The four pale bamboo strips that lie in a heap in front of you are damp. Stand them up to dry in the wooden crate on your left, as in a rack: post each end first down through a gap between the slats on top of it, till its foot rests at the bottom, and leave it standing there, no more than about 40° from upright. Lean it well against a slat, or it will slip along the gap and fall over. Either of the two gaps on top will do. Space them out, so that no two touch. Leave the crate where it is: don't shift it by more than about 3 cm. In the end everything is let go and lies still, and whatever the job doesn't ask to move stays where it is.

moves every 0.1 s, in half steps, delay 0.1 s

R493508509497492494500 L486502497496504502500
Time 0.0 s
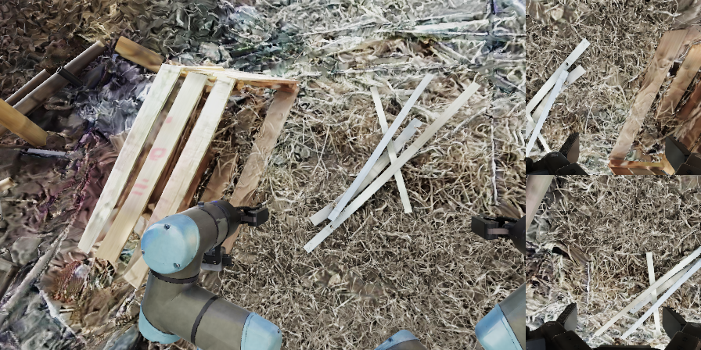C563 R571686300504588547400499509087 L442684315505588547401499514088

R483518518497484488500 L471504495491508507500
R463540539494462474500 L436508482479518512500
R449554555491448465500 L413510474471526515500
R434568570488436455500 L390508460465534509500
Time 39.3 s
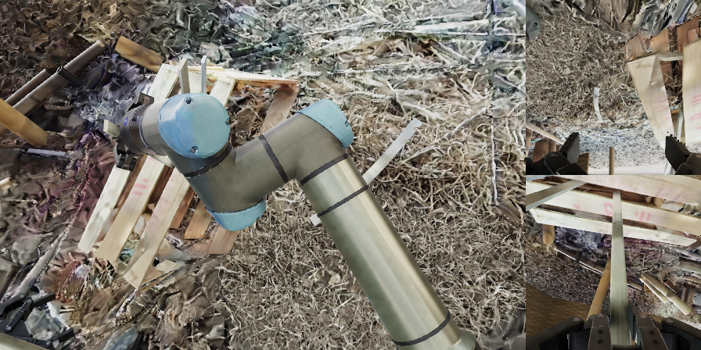C563 R399631338423553536470520407020 L358665261559562552434500575088

R481626554488496505490
R481630558488496505490
R481634558488498505490
R481636558489496507490
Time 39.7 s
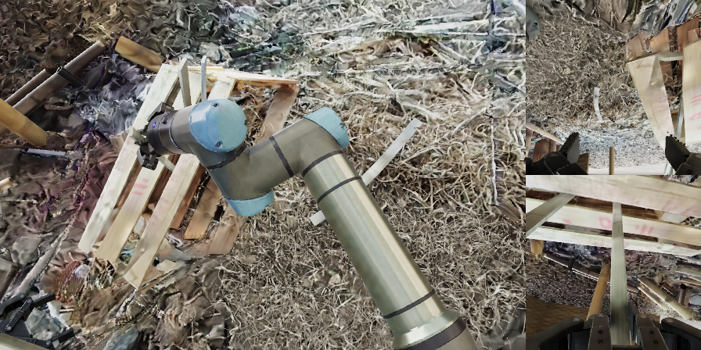C563 R395653348421552531472513405020 L358665261559562552434500575088

R486638549491496509490
R492640545493496511490
R493624531497498510490
R488608525497498508490
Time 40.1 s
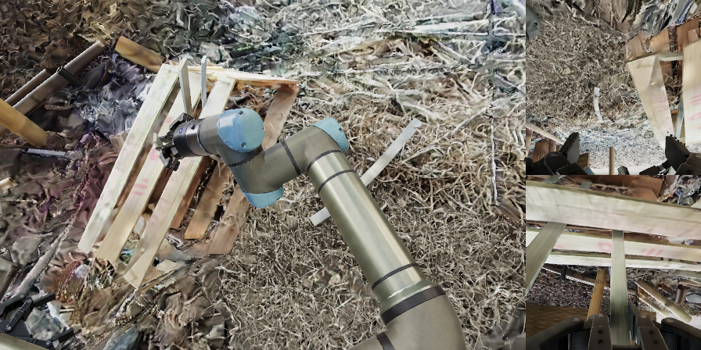C563 R393677356417549526474507404020 L358665261559562552434500575088

R485580515
R485562511
R489542507
R488536505
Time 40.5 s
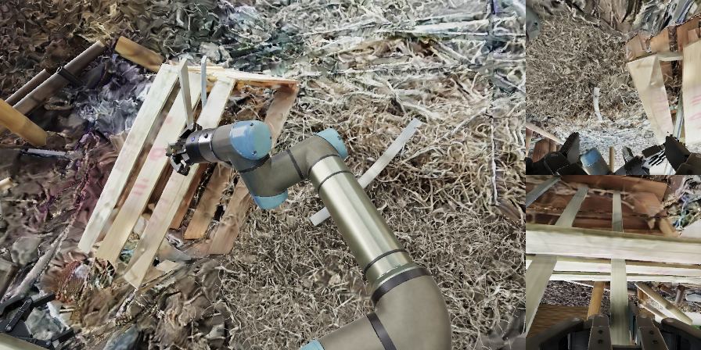C563 R391689358416547526474506404020 L358665261559562552434500575088

R492524503
R494518501
R496514500500500500529
R496514502500500500529
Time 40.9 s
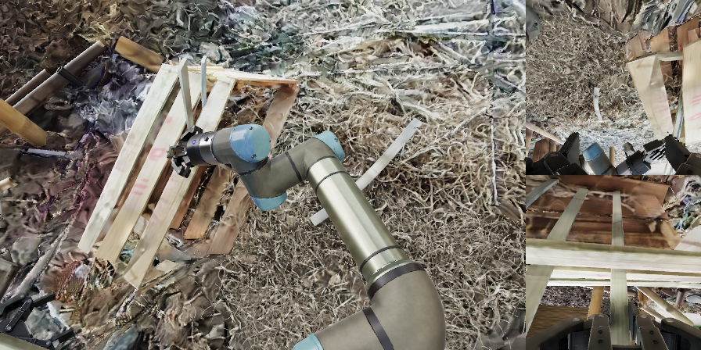C563 R390692358416547526474506404020 L358665261559562552434500575088

R498510502500502500529
R498508500500502500521
R500504500500500500509
hold
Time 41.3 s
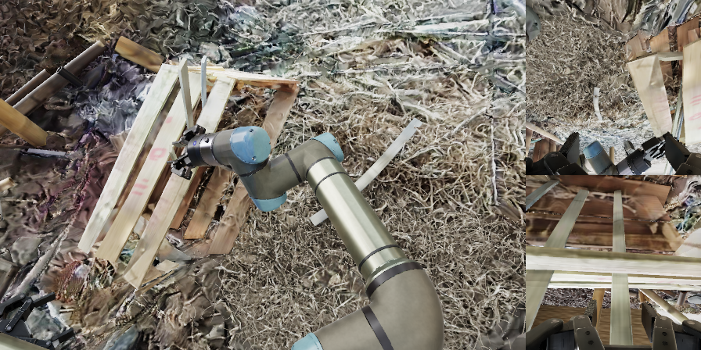C563 R390693359416547526474507404049 L358665261559562552434500575088

hold
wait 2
R514494497
R529484491
R555470483
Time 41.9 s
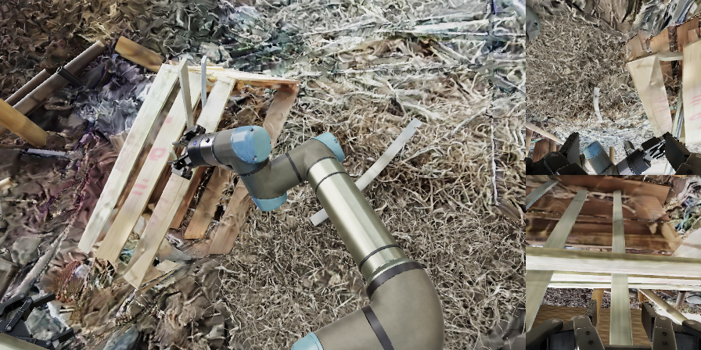C563 R391693358416547526474507404049 L358665261559562552434500575088

R568460478
R586478474510500475500
R596500471520500450500
R610536468526498429500
